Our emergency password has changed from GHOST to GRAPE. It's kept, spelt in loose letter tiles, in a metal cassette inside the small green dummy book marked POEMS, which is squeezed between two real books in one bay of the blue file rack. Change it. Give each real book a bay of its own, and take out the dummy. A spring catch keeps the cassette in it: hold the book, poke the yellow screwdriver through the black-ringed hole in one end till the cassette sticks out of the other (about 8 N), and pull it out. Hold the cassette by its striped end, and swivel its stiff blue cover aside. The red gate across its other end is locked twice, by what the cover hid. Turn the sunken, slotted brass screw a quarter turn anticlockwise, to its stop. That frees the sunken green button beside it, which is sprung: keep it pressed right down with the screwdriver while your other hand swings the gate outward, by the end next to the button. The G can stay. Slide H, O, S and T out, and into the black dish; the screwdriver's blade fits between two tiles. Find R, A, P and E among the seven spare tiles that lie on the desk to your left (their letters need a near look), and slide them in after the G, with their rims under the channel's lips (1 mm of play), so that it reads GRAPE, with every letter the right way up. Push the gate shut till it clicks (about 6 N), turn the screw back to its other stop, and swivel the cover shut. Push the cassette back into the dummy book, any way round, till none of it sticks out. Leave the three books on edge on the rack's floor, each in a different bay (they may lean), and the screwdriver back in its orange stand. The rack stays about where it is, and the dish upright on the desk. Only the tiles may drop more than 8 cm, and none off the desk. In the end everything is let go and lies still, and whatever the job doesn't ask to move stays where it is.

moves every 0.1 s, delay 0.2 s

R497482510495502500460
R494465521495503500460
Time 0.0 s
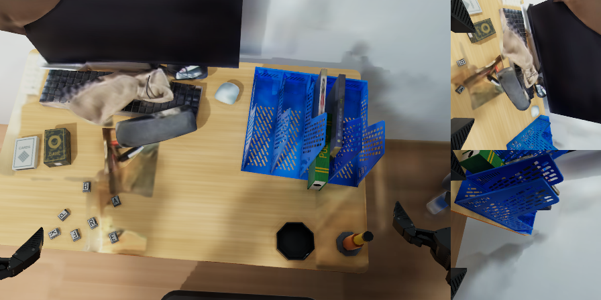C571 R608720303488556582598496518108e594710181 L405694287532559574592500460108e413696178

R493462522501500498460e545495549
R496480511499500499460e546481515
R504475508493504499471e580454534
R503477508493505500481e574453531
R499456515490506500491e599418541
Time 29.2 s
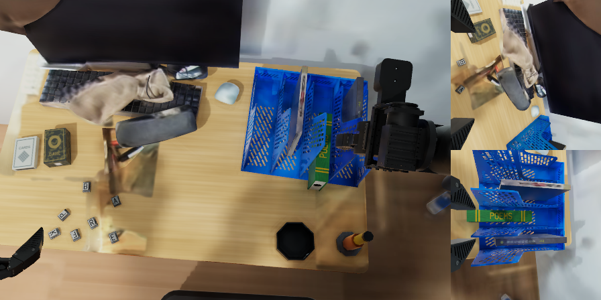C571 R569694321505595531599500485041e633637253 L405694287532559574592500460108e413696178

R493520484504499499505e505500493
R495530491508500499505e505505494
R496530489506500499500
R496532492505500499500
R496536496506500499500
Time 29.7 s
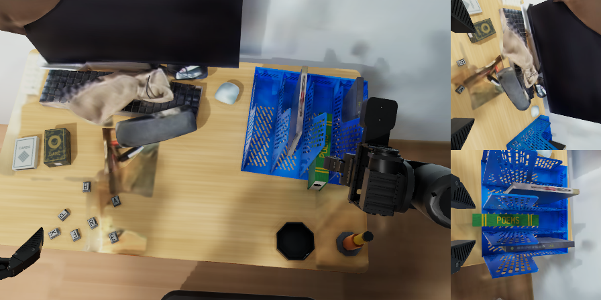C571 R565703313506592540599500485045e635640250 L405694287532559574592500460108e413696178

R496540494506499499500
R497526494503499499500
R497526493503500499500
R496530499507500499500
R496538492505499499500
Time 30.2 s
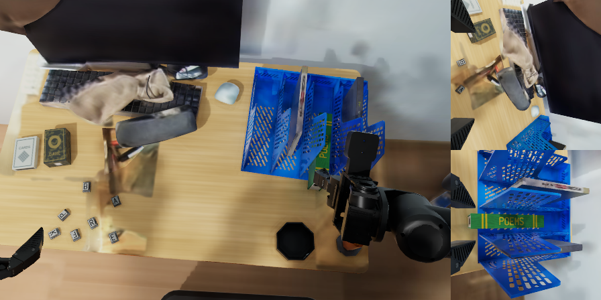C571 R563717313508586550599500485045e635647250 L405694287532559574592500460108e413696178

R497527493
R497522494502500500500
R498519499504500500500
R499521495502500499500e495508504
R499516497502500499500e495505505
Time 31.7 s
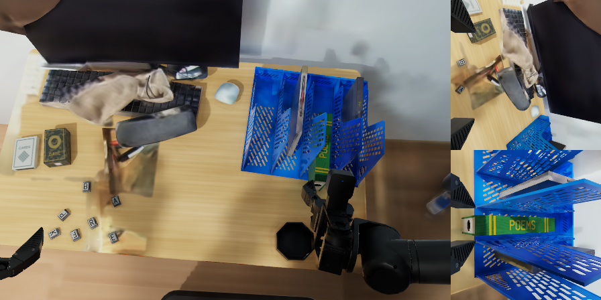C571 R561739312510577563599500485045e630661253 L405694287532559574592500460108e413696178

hold
R502508509
R504515518
R505521521
R503523520
R503520515
R503516511
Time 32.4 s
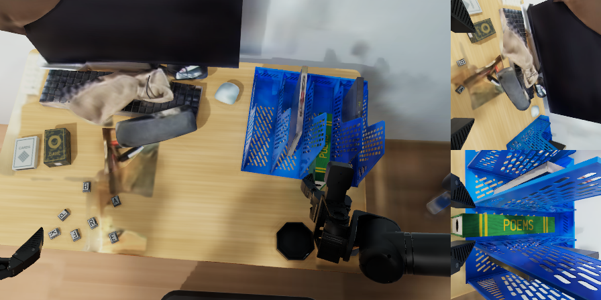C571 R562745319509577563599501485045e629662254 L405694287532559574592500460108e413696178

R501509506500500500460
R500503501500500500460
R500501500500500500464
R500500500500500500467
R499500500500500500467
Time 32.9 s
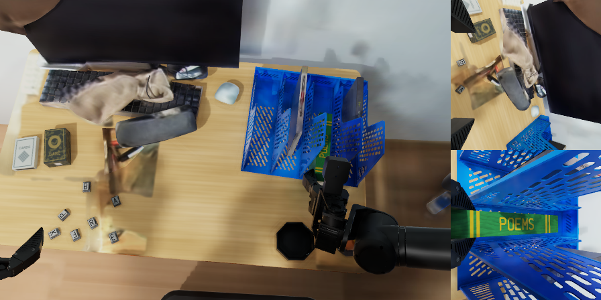C571 R563750322509577563599500485034e627664256 L405694287532559574592500460108e413696178

R499500500500500500467
R499494494
R498488488
R497483480
R496479477
R495480474
R494480474e507504490
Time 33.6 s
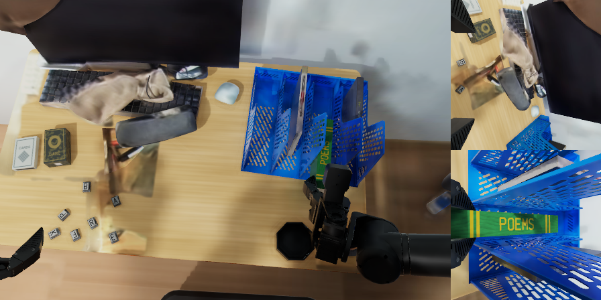C571 R562746314510577563599499485034e629663254 L405694287532559574592500460108e413696178

R496487485e504505493
R498494497
R500496503
R499496503
R499496503
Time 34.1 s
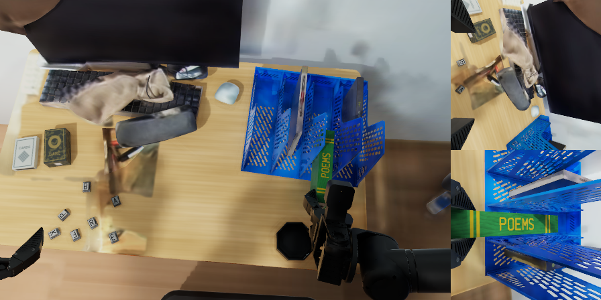C571 R561742307510577562599500485034e631664251 L405694287532559574592500460108e413696178

R499496503
R499496503
R499497502
R499498501
hold
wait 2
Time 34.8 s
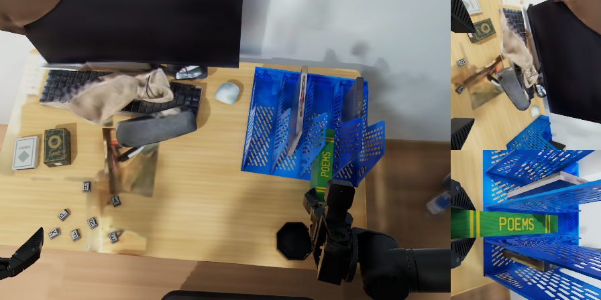C571 R561741307510577563599500485034e632664250 L405694287532559574592500460108e413696178

R500493487
R499487474500499501490
R498487465498498502490
R500493478
R500493478
R500489471499499500490
R498488464498497502490
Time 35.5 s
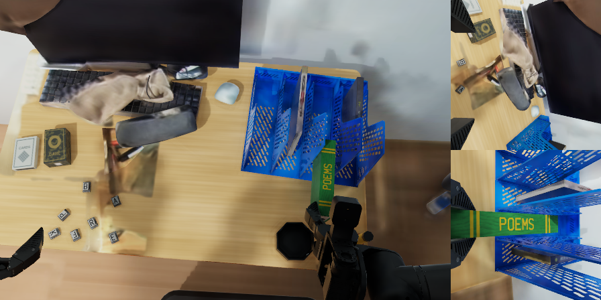C571 R560734296508577564599501486034e635663246 L405694287532559574592500460108e413696178

R499493478e507503486
R500493477
R500488472498499501490
R497488467497497502490
R496488475497494504490
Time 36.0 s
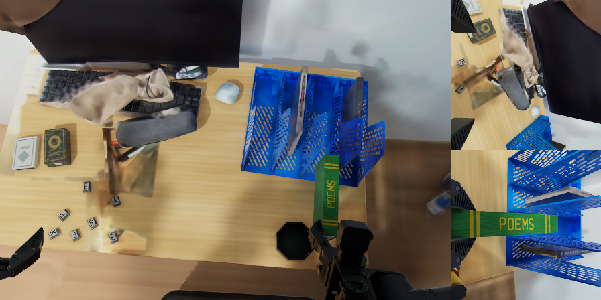C571 R559729284504578563599503489034e638663240 L405694287532559574592500460108e413696178

R493488481495492506490e518483466
R493489492494489508490
R492489502495488510490
R495487508496489509490
R494486510496488509490
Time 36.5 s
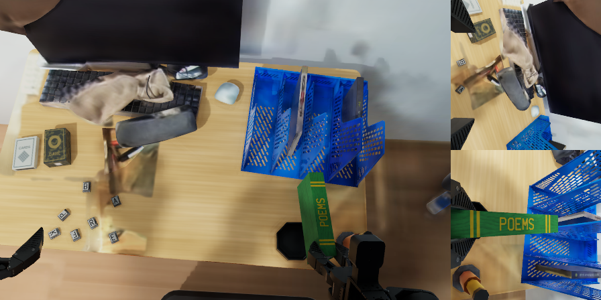C571 R554723274482583553598517507034e645655223 L405694287532559574592500460108e413696178

R494486512496488509490
R495486512496488510490
R493488512495488510490
R492490512495488509490
R488491513495487510490
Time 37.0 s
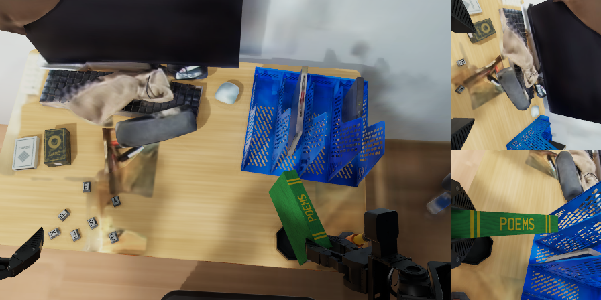C571 R549718276455582536589537528034e648646212 L405694287532559574592500460108e413696178

R486492512494487510490
R484494514494488510490
R481495515493487511490
R480497514493487510490
R480497516494487510490
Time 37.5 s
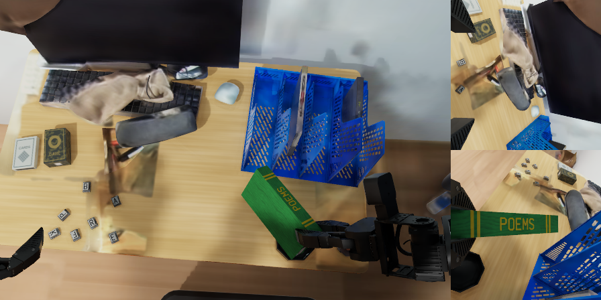C571 R542715281436575516573553542034e647646221 L405694287532559574592500460108e413696178

R480497514494488510490
R483498512494490508490
R486498508495492506490
R491498505497496504490
R493498504497497504490e494507510
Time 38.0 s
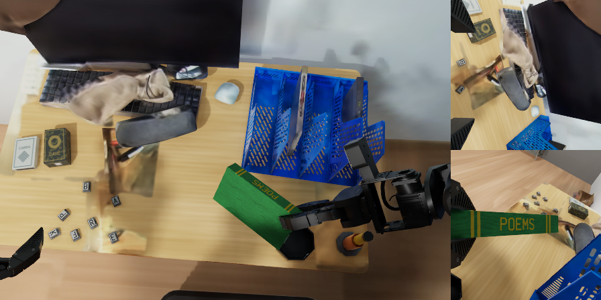C571 R532714288423564493552569551034e641648240 L405694287532559574592500460108e413696178

R492497502496496504490e493508512
R491497503497496505490
R491497503497496504490
R492498502497497503490
R492496502497497504490
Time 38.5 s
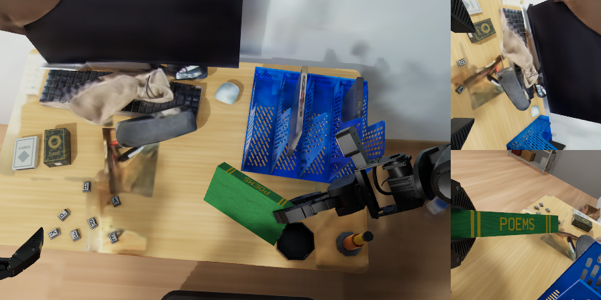C571 R530714290421560486545572552034e637650246 L405694287532559574592500460108e413696178

R493497502497497504490
R495498501498498503490
R497497499
R498497499
R497497499
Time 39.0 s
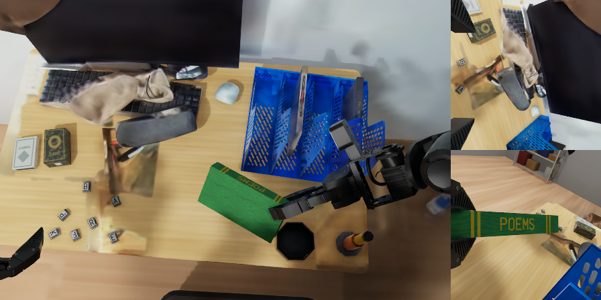C571 R528714291420556481540575552034e634650250 L405694287532559574592500460108e412696178

R497497498
R497497498
R498497498
R498497498
R497497498
R497497498
R498497498
R498497498
R497497498
R497497498
R498497498
R498497498
R497497498
R497497498
R498497498
R498497498
R497497498
R497497498
R498497498
R498497498
R497497498
R497497498 L502499504500501502500e496498501
R498497498 L507498515500505508500e486492506
R498497498 L517497529501510514500e474484512
R497497498 L529497539502514519500e465477518
R497497498 L543499543502518522500e460470525
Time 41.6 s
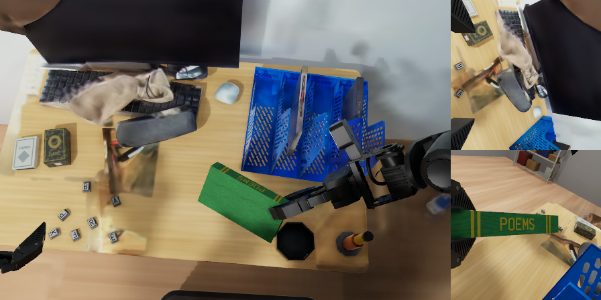C571 R528714291420556481540575552034e634650251 L407693294530562573588511454108e407692182

R498497498 L556502542503521523500e459465532
R498497498 L567507537505523522500e463463536
R497497498 L573512527505523519500e469464538
R497497498 L573516515504522515500e475466539
R498497498 L566516506503520511500e482470535
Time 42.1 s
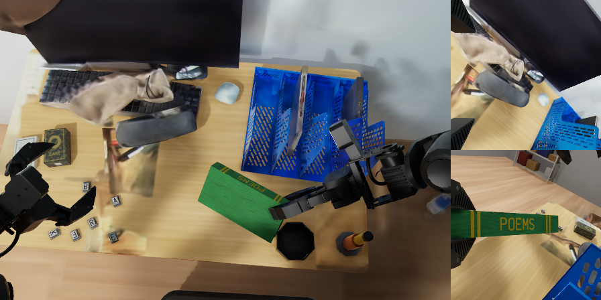C571 R528714291420556481540575552034e634650251 L431693313528566570560544434108e390678195

R498497498 L552515499502515508500e488477528
R497497498 L532511497501509504500e494487517
R497497498 L514506496500504501500e498495506
R498497498 L503502498
R498497498
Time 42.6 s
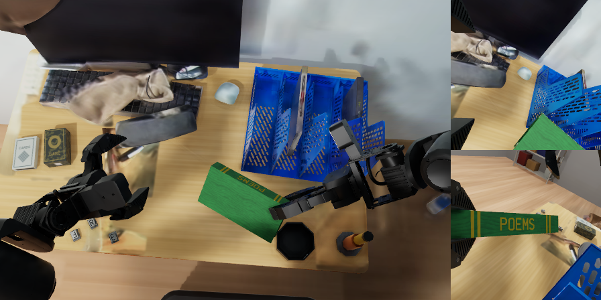C571 R528714291420556481540575552034e634650251 L457699315535567565534556424108e383666209

R497497498
R497497498
R498497498
R498497498
R497497498
R497497498
R498497498
R498497498
R497497498
R497497498
R498497498
R498497498
R497497498
R497497498
R498497498
R498497498
R497497498
R497497498
R498497498
R498497498
R497497498
R497497498
R498497498
R498497498 L502500501500501501500e499497503
R497497498 L509499502501503501500e497492510
R497497498 L519498503501505502500e495486520
R498497498 L528498504502508504500e495479531
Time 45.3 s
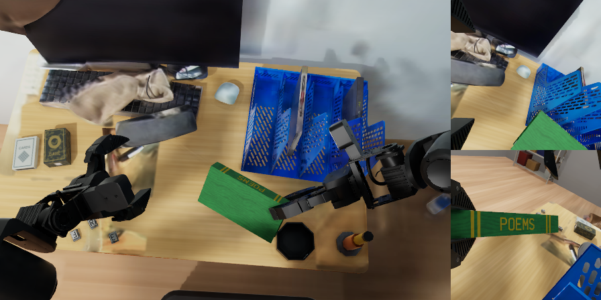C571 R528714291420556481540575552034e634650251 L459699315537567565532557424108e382663213

R498497498 L535499503503510506500e496472538
R497497498 L541502499502511506500e499467544
R497497498 L544505496502512507500e504463548
R498497498 L544508492503513508500e510460551
R498497498 L544512488502513509500e516459552
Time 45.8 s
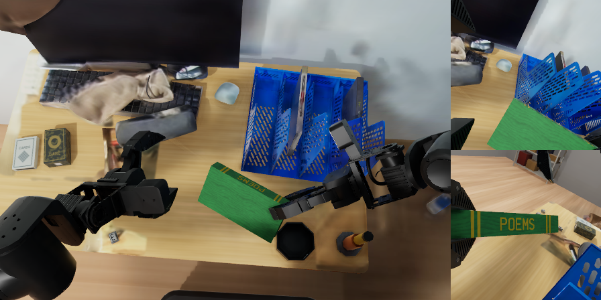C571 R528714291420556481540575552034e634650251 L476698316541567562515561423108e382651229

R497497498 L540515484502512510500e523457551
R497497498 L536516482502512510500e529460548
R498497498 L530519480502511510500e533462543
R498497498 L524519481503510510500e536465538
R497497498 L518519482502510510500e537470532
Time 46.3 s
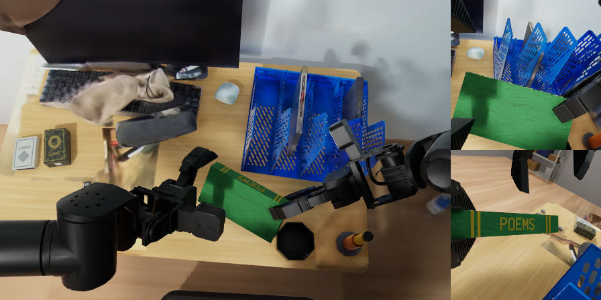C571 R528714291420556481540575552034e634650251 L499706306543572555486565426108e395629255

R497497498 L513517484502508509500e534475525
R498497498 L508514487502506507500e530481520
R498497498 L505510491502504505500e523487513
R497497498 L502506495501502503500e514492508
R497497498 L500502498e506497503
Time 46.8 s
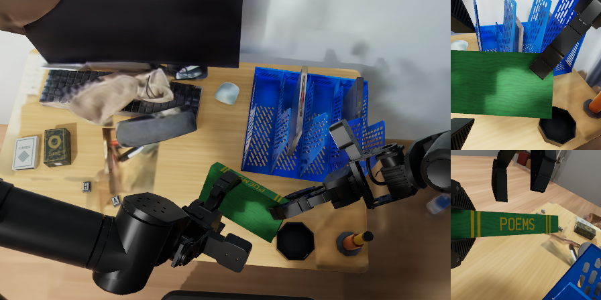C571 R528714291420556481540575552034e634650251 L506714298540575552468565431108e411617268

R498497498
R498497498
R497497498
R497497498
R498497498
R498497498
R497497498
R497497498
R498497498
R498497498
R497497498
R497497498
R498497498
R498497498
R497497498
R497497498
R498497498
R498497498
R497497498
R497497498
R498497498
R498497498
R497497498
R497497498
R498497498
R498497498 L501506503
R497497498 L502510505
R497497498 L502511505
R498497498 L503509505
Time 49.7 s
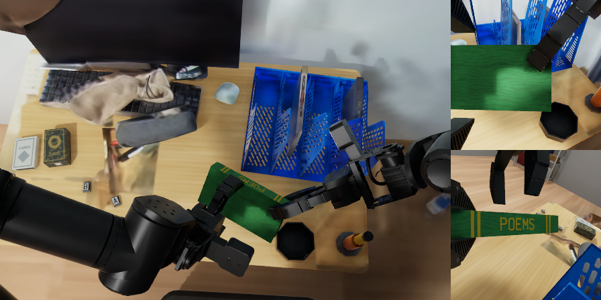C571 R528714291420556481540575552034e634650251 L506716299540575552466565432108e414616271

R498497498 L504508505
R497497498 L504507506
R497497498 L504507505
R498497498 L503506505
R498497498 L503505504
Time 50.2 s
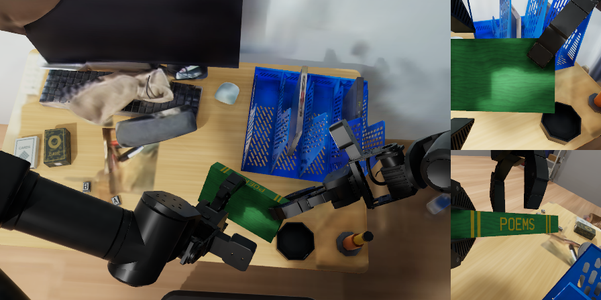C571 R528714291420556481540575552034e634650251 L508720301540575552466565432108e417618274

R497497498 L503504504e505498502
R497497498 L503504504e505497502
R498497498 L501503504
R498497498 L502503504
R497497498 L502503503
